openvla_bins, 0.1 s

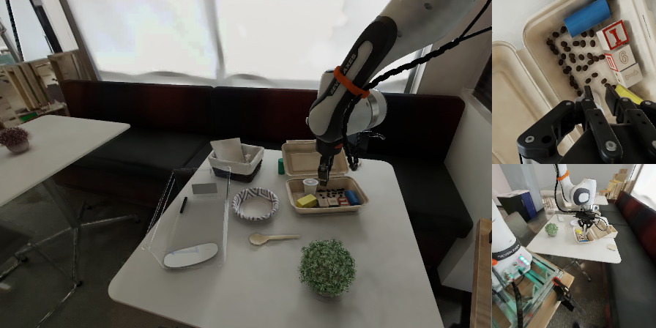R 254 52 794, 8 82 57, -45 54 -71, 24. Camera 580, -6 -83 -56

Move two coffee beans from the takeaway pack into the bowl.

128 129 129 128 128 128 61
